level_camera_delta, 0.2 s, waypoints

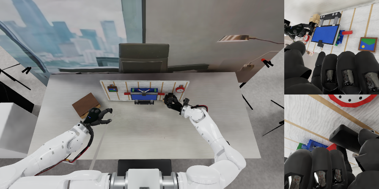R 178 1079 534, -1 32 95, 100 8 -1, 32, tips -21 -125 195, -12 -167 195, -19 -118 105, -9 -115 98, 5 -116 88. L -204 954 342, 85 52 6, 3 -15 99, 32, tips -23 135 201, -15 170 194, -13 122 113, 1 121 103, 13 122 91. Camera 1233, -1 89 45, 100 2 0

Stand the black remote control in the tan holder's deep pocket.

R502506501500499500468t500500500m500500500 L500500500500500500501t501500500i500500500r500500500l500500500
